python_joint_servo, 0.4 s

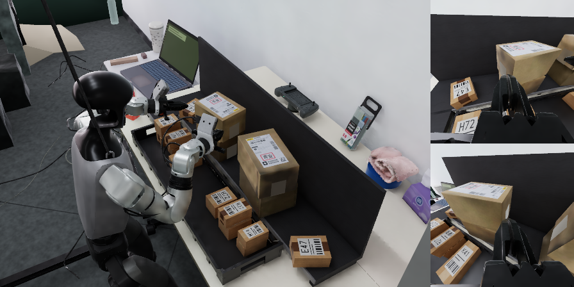R joints -47 -4 11 -30 30 72 -16, 363 23 201, 84 50 -19, 51 -86 0, 0. L joints -4 59 22 -39 -73 38 17, 321 207 205, 96 -22 -17, -22 -98 1, 0. Camera -117 -874 994, 35 69 -64, 89 -46 -1
right.servo_j([-0.829, -0.064, 0.195, -0.521, 0.522, 1.249, -0.276])
right.gripper.move(0.000)
left.servo_j([-0.062, 1.036, 0.388, -0.673, -1.279, 0.671, 0.289])
left.gripper.move(0.000)

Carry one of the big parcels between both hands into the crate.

right.servo_j([-0.929, -0.074, 0.220, -0.282, 0.470, 1.092, -0.211])
left.servo_j([-0.255, 1.052, 0.231, -0.494, -1.209, 0.657, 0.235])
